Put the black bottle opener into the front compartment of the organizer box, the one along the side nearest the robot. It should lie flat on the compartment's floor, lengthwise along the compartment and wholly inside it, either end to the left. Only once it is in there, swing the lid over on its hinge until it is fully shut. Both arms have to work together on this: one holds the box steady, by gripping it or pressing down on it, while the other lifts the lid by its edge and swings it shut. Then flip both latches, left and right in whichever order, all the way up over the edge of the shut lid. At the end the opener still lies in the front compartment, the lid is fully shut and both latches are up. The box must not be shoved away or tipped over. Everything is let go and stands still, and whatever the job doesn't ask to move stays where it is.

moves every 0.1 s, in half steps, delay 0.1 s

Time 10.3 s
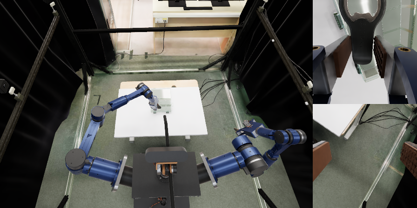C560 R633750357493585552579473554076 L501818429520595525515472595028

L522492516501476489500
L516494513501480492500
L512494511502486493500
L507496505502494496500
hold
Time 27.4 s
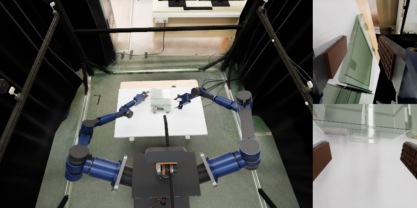C560 R535832441445582512496483599076 L477827469558539572525408529038

R492506497
hold
hold
hold
R500500500500500500460
R500500500500500500460
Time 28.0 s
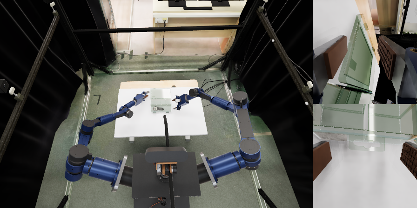C560 R534833441445582512496483599066 L477827469558539572525408529038

R499500498500500500460
R499500498500500500460
R500500500500502500461
R500500500500502500461
R500500500500500500461
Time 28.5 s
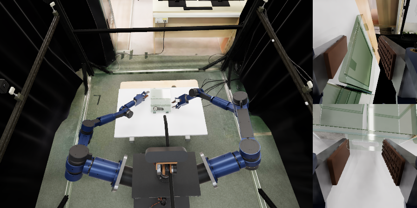C560 R534833441445582512497483599040 L477827469558539572525408529038

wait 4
L505508506500498500500
L515524514500496500500
L519528510
L513514502
L503504500
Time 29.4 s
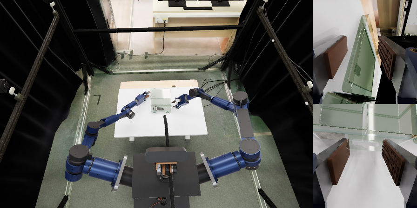C560 R534833441445582512497483599040 L480832471557539573525408530038

hold
hold
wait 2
L507500502
L514500501
L517500501
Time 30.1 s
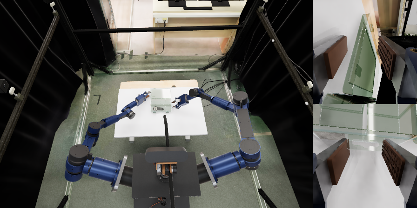C560 R534833441445582512497483599040 L481832471556539573525408530038

L515500503
L514500501
L513500500
L511500501
L508500501
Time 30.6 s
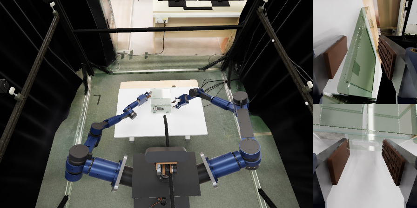C560 R534833441445582512497483599040 L483832472556539573525408530038

L507498502509506511500
L508496501518514521500
L507494499518518524500
L506494500518518524500
L506492500521518524500
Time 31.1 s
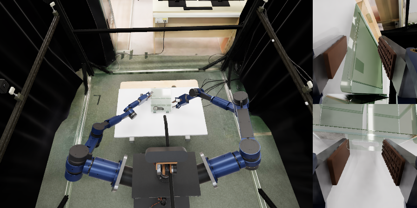C560 R534833441445582513498483599040 L485831472558539571544411513039

L507492499521518524500
L507492499520518523500
L506492498520518523500
L502496499512510514500
hold
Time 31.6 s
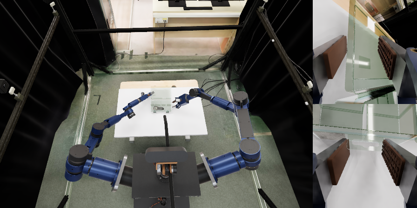C560 R535833441445582513498483599040 L486829472561539569561421491039

hold
hold
L504494499508510509500
L506490498517518520500
L506490495522520523500
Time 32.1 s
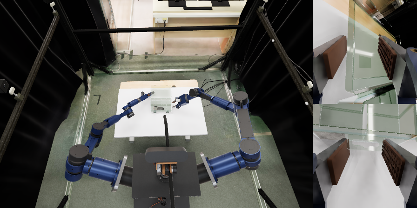C560 R535833441445582513498483599040 L487828472562540567566427482039

L505488493521520521500
L503486492518522521500
L501484492520522520500
L501484489520524520500
L500484484519524518500
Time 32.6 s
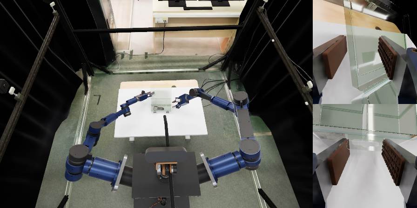C560 R535833441445583513497483599040 L487824470568541561572447455040

L498486483520526520500
L498488483520524520500
L500490482520524520500
L500492482517524520500
L498494483517522520500
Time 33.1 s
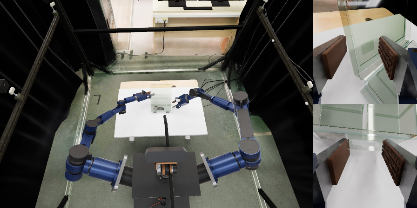C560 R535833441445583513497483599040 L487821465573544552566471431040

L497494481518524521500
L497496481518524521500
L497498481520522520500
L497500481520522520500
L496500483518522521500
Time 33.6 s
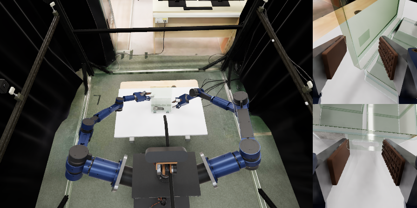C560 R535833441445583513497483599040 L487821460574550544552497415040

L495502485518524521500
L495502485518524521500
L494504487518522521500
L494502487520522520500
L494504487520522520500
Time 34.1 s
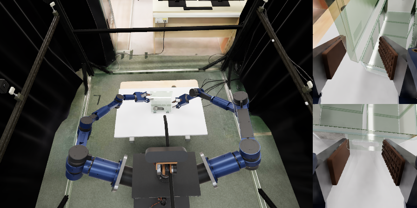C560 R535833441445583513497483599040 L487822455572559536529522407040

L494504490518522521500
L495504491521522521500
L495504491521524521500
L493506492520522520500
L493504495520522520500
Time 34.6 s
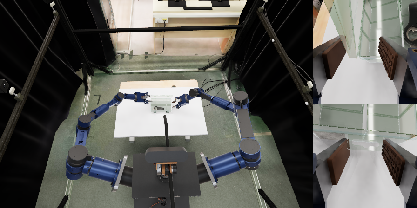C560 R535833441445583513497483599040 L485823452567566533502543410040

L493504495520522520500
L495502497520522520500
L495502497520522520500
L494502500520524520500
L495502497520524520500
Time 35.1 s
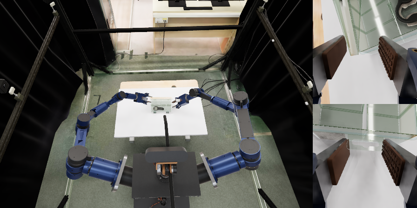C560 R535833441445583513497483599040 L484824451561573532474556422040

L494500500521522519500
L496500498521524519500
L493502498520524520500
L493502498520522520500
L496500498521522519500
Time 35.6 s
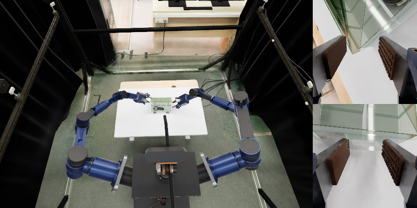C560 R535833441445583513497483599040 L482825450554577534447562442040

L496502498520524517500
L495502497519524518500
L496502495520524520500
L496502495521524519500
L496504495522524516500
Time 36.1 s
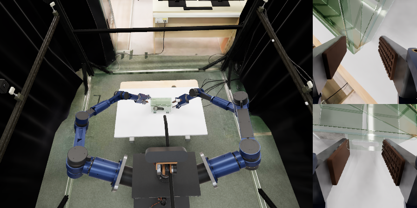C560 R535833441445583513497483599040 L481825449548579537426559469040

L496504495522524516500
L498504494520522517500
L497506497523524517500
L500506497522524516500
L499508496522524516500
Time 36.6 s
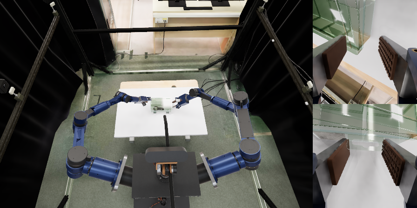C560 R535833441445583513497483599040 L480826449544578544413549500040

L500492497512512508500
L499478498
L502436493
L508400485
L505434493
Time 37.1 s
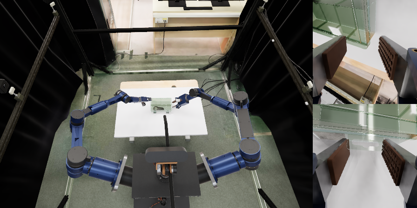C560 R535833441445583513497483599040 L481815446544578545412546507040

L500480503
hold
hold
hold
L518506490497504500500
L562520468492512497500
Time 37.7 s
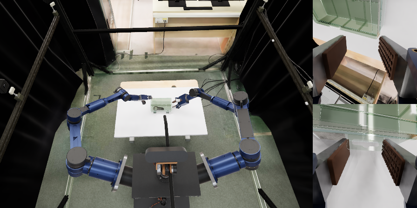C560 R535833441445583513497483599040 L483812445545578544412546509040

L608534441488518492500
L630538424485520489500
L625530424485520489500
L580516449491514492500
L534508478496504498500
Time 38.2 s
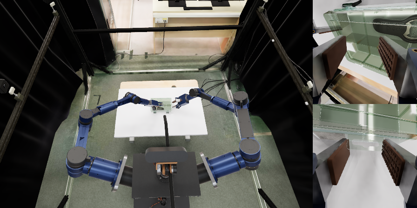C560 R535833441445583513497483599040 L511819429557577527418555517040

L506502495
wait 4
L500502500
L502504499
L500506500
L500506500
L499504498
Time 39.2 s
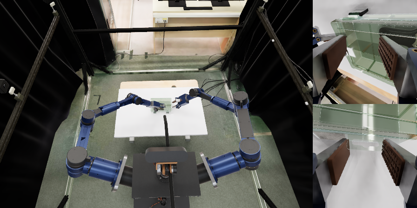C560 R535833441445583513497483599040 L512821429557578527418554517040

L499504498
L498506501
L498506501
L500504500
L500504500
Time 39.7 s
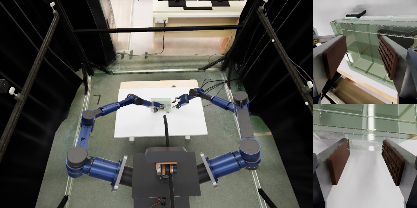C560 R535833441445583513497483599040 L511822428557578527418554517040

L500500500
L500500500
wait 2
L501500492
L506496471
L511488451
L511482443
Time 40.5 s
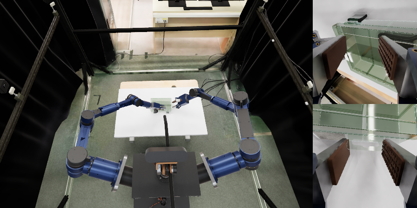C560 R535833441445583513497483598040 L512822423556578527417554516040

L511482446
L507488465
L502494487
hold
hold
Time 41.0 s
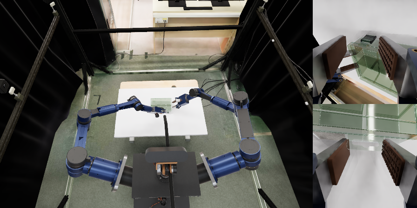C560 R535833441445583513497483598040 L514819415556578527417554516040

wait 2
L505516503
L516550513
L524574516
L518560511
L508528501
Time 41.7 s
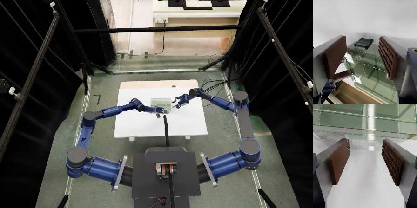C560 R535833441445583513497483598040 L518830417556578527417554517040

L503506500
hold
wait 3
L505506503
L513514512
L516514513
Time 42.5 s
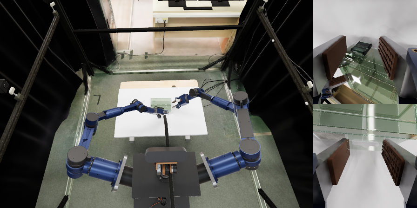C560 R535833441445583513497483598040 L519832419557578527418554517040

L508508503
hold
hold
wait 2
L501500502
L504500502
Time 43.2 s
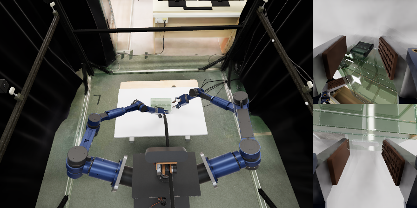C560 R535833441445583513497483598040 L521833420557578527418554517040

L505500503
L505500503
L504502502
L504500502
L504500502
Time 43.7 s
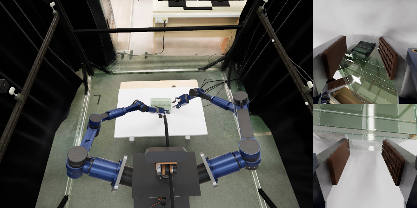C560 R535833441445583513497483598040 L522833420557578527418554517040

L506500500
L506500500
L504500499
L503500500
L504500502
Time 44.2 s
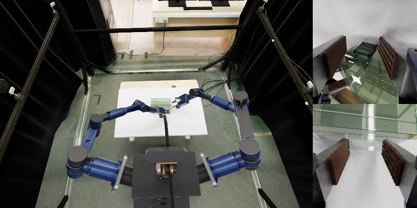C560 R535833441445583513497483598040 L523833420557578527418554517040

L506500500
L506500500
L506500500
L500500500
L500500500
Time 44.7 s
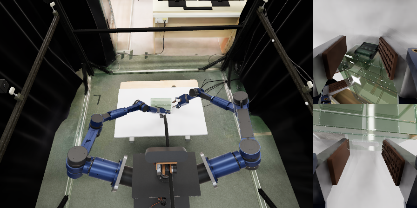C560 R535833441445583513497483598040 L524834421556578527417554516040

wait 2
L503498500
L507498499
L508498493
L505498488
L504498486
L505498488
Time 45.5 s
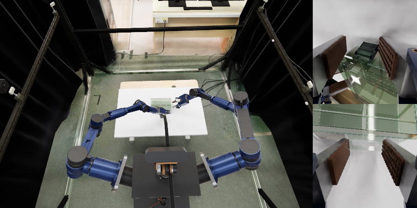C560 R535833441445583513497483598040 L524834420556578527417554516040

L504496489
L502494487
L502492490
L503490492
L493494495
